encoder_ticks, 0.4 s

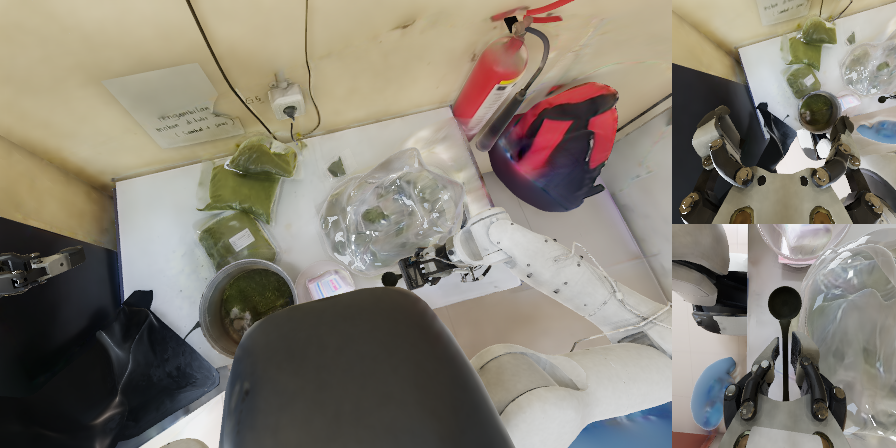R joints -134 -8 123 -129 -30 -56 38, 235 -222 114, -5 59 -81, 100 5 -3, 15. L joints 56 50 -87 -106 -56 -7 -67, 361 350 515, 54 -15 -83, -26 -97 1, 120. Camera 175 -18 951, 27 -7 -96, -25 -97 0
528,1962,3449,585,1705,1416,2482,15,2687,2613,1058,845,1416,1963,1287,120

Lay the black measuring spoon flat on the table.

189,2057,3578,759,1263,1471,1996,0,2687,2613,1058,845,1416,1963,1287,120
